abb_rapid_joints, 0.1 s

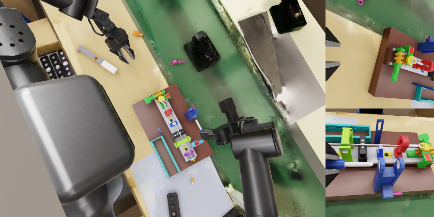R joints -72 -36 96 -91 -35 53 68, 363 -120 170, -47 27 -84, 87 -3 -50, 16. L joints -61 96 -112 -112 30 -7 -30, 239 334 151, 16 -59 -79, -97 -26 0, 23. Camera 192 -67 973, 8 16 -98, 88 -48 0
T_ROB_R: MoveAbsJ [-72.0,-35.9,95.9,-90.7,-35.4,52.9,68.3], vmax, fine, tool0;
T_ROB_R: g_MoveTo 15.7;
T_ROB_L: MoveAbsJ [-61.2,96.0,-112.0,-112.5,30.1,-7.0,-29.6], vmax, fine, tool0;
T_ROB_L: g_MoveTo 23.3;

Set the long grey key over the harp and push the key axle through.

T_ROB_R: MoveAbsJ [-71.9,-35.4,95.8,-90.3,-35.4,52.9,68.2], vmax, fine, tool0;
T_ROB_R: g_MoveTo 0.3;
